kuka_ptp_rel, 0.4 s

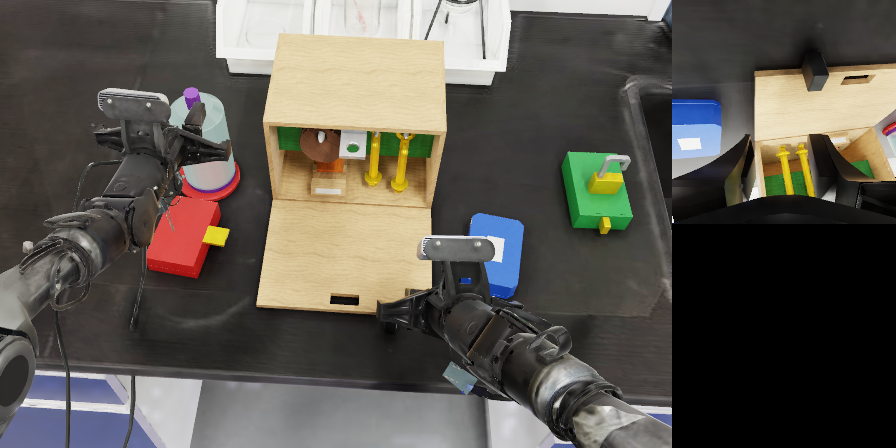R joints 29 104 -57 -36 9 58, 411 -107 91, 65 22 -73, -13 98 18, 36. L joints -8 122 -82 -9 -23 7, 616 231 185, 97 -8 -22, 8 100 0, 36. Camera 17 -17 816, 56 4 -82, 7 -100 0

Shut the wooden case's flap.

R: PTP_REL {A1 7.61, A2 3.35, A3 -2.85, A4 -8.81, A5 8.71, A6 14.89}
R: GRIP(37.0)
L: PTP_REL {A1 -0.06, A2 0.12, A3 -0.26, A4 -0.19, A5 0.14, A6 0.14}
L: GRIP(35.8)
